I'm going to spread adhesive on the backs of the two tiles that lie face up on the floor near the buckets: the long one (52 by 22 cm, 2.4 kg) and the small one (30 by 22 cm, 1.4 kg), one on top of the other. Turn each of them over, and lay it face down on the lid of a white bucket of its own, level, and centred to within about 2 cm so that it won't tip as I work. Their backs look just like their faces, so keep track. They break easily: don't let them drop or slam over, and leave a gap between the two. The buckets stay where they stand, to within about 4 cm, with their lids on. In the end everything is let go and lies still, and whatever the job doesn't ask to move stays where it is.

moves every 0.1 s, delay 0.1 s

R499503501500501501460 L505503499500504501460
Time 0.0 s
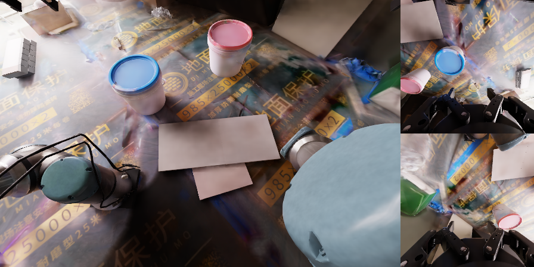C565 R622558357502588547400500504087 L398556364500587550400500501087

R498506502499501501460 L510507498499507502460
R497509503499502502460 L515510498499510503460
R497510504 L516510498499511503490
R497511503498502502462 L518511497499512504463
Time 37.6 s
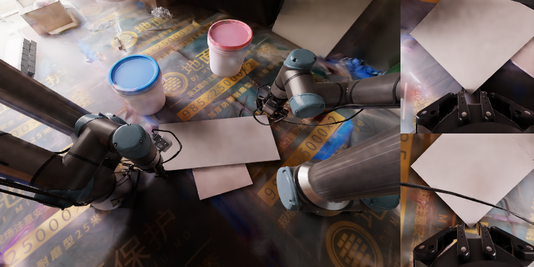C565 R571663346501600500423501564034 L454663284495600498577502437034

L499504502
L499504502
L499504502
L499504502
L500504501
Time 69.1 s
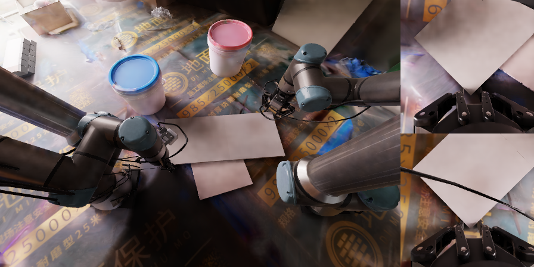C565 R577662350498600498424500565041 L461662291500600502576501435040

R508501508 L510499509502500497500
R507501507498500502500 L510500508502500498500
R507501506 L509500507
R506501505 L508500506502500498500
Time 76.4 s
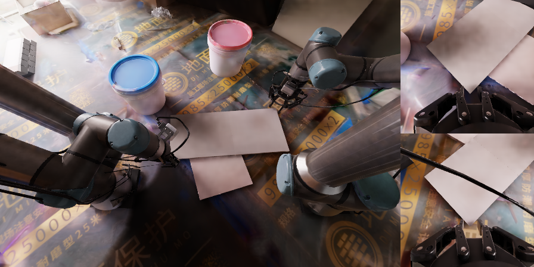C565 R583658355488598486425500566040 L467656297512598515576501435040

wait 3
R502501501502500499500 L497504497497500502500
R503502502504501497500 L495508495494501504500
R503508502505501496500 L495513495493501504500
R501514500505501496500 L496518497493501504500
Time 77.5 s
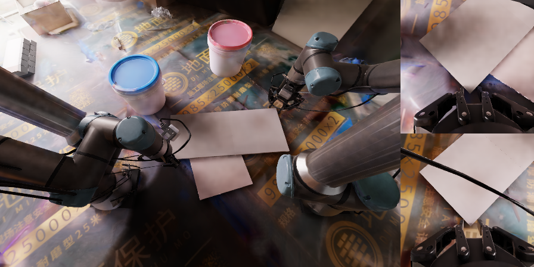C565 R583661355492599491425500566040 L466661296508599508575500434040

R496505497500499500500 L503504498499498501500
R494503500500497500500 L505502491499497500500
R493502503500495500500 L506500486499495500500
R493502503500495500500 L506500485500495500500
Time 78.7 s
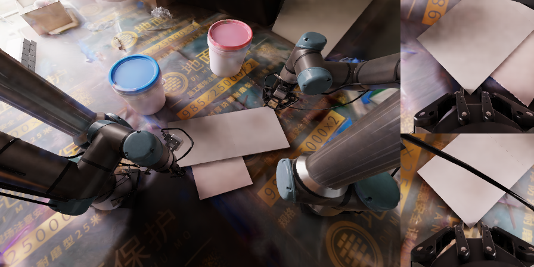C565 R579662358494599491418500557041 L470662287506599508583500444040

R486502504499492501500 L511500477500492500500
R486501504499492500500 L511500477500492499500
R486501504499491500500 L512499477500492499500
R486501503500492500500 L511499478500492499500
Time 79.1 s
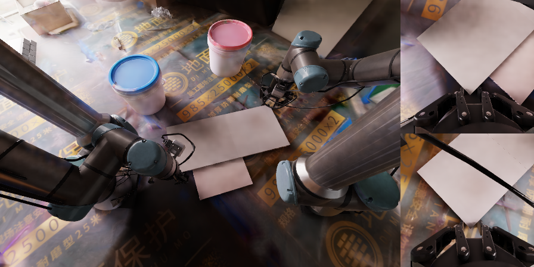C565 R576662360495599491414500551041 L472662281505600509586500450040

R486502503500492500500 L512499479500492499500
R486502503500492501500 L512499479500492500500
R486502503499492501500 L512500480500493500500
R486502503499493501500 L512500481500493500500
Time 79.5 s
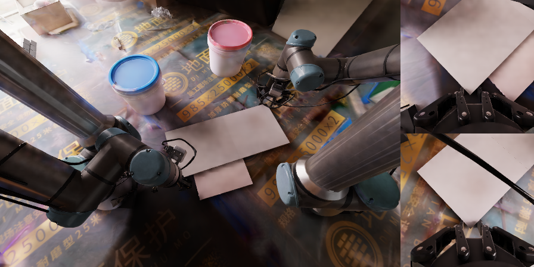C565 R573662361496599491411500545041 L474662276504599509589500455040

R487502502499493501500 L511500483500494500500
R488502501499494500500 L510500484500494500500
R488501501499494500500 L509500486500494499500
R489501500499495500500 L509500487500495499500
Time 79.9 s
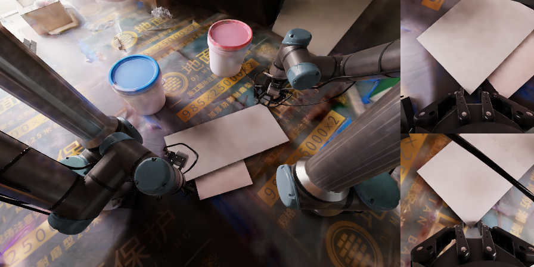C565 R570662363496599490408500540041 L477662272503600509592501460040

R492501500499496500500 L507499490500496499500
R492502499499496500500 L507499491500496499500
R493502499499496501500 L506499492500497500500
R493502499499496501500 L506500492500497500500
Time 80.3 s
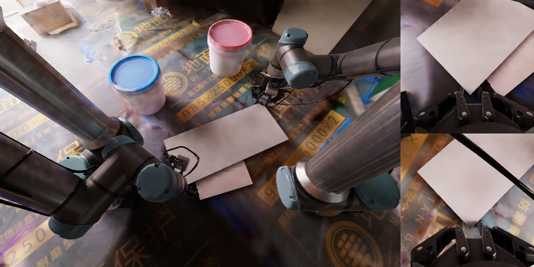C565 R568662363496599490407500537041 L478662269504599509593500464040

R493502499499497501500 L506500493
R493502499499497501500 L506500493500497500500
R493502499 L505500493
R494502498499498500500 L505500494
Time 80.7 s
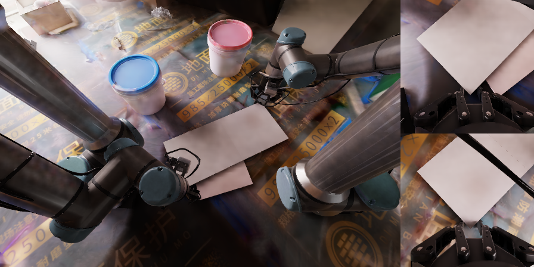C565 R567662364496599490406500534041 L479662267503599510594500466040

R494502498 L504500495500497499500
R495502498499498500500 L504500495
R495502498 L504500496
R495502498499498500500 L504500496
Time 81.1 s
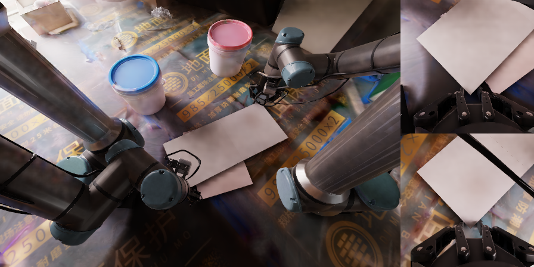C565 R566662364497599490405500533041 L480662266503599510595500468040

R496501498 L504500496500498500500
R496501498499498501500 L503499497
R496501498 L503499497
R496502498 L503499498
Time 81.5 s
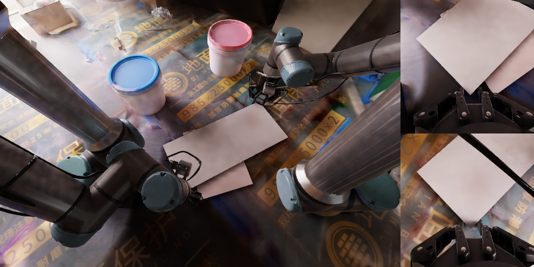C565 R566662364497599490405500531041 L481662265503599510595500469040

R497502498497499501500 L502501499503499499500
R497503498494499502500 L501502499506499498500
R497503497494499502500 L501502500506499498500
R497504496495499502500 L501502501505500499500
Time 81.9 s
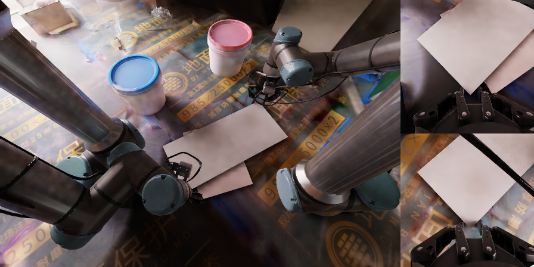C565 R565662364497599488405500531041 L481662264504599511595500470040

R497504495496500501500 L500502502503500499500
R498503495 L500501502
R498503495 L500501502
R498503495 L500501503
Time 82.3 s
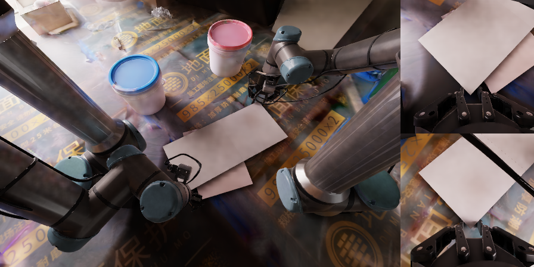C565 R565662364496599486405500530041 L482662264505599514595500470040

R498503495 L500501503
R498503495 L500500502
R498503495 L500500502
R498503495 L500500502
R498503495 L500500502
R498503495 L500501502
R498502495 L500501502
R498502495 L500501502
R498502495 L500501502
R498502495 L500501502
R498503495 L500500502
R498503495 L500500503
R497503495 L500500503
R497502495498500501500 L500500503502500500500
R497502495497500502500 L500500502
R497502495496500502500 L500500502504500499500
R497501495495500502500 L501499502504500499500
R497501495494500502500 L502498501505500498500
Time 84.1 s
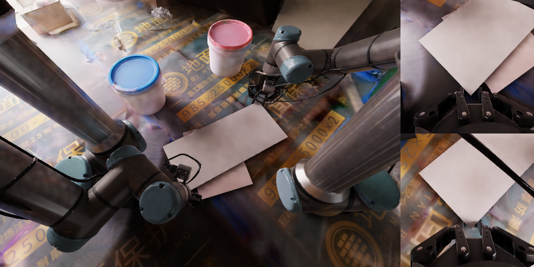C565 R565662364495599484405500530041 L481663264505599516595500470040

R498500496494500502500 L502498502506500498500
R498500496493500502500 L502498502506500498500
R498500497493500503500 L502498502506500497500
R498500497493500503500 L502498502507500497500
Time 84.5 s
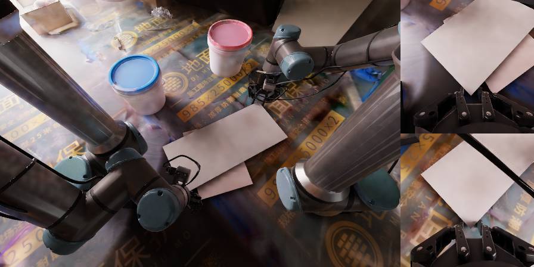C565 R565662364494598480405501530041 L481662264506598520595501470040

R498500497492500503500 L502498502507500497500
R498500497492500503500 L502499502507500497500
R498500496492500503500 L501499503508500497500
R498500497492500503500 L501499502508500497500
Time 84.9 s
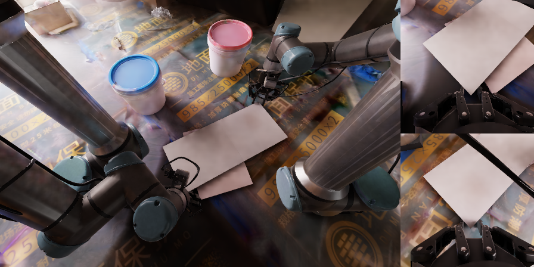C565 R565662364492596474405500530041 L481662264508596525595500470040

R498500496491500503500 L501498502508500497500
R497500497491500503500 L501498502508500497500
R497500497491500503500 L501498502508500498500
R498500497492500503500 L502498502507500498500
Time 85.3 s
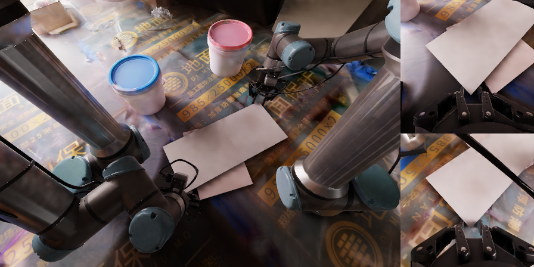C565 R565661363490594468405500530041 L481662264510594531595500470040

R498500497493500502500 L502499502506500498500
R498500497495500502500 L502499502505500498500
R498501497496500502500 L501499502504500498500
R498501497497500501500 L501500502503500499500
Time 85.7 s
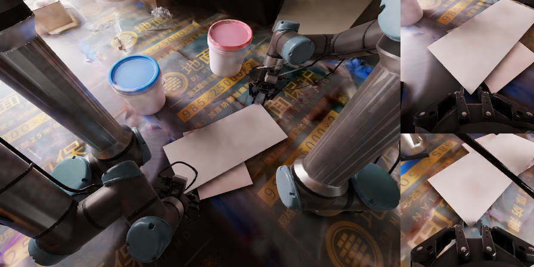C565 R565661363489593464405500530041 L481661264511593535595500470040

R498501497 L501500502
R498501497 L501500502
R498501497 L501500502
R498501497 L501500502
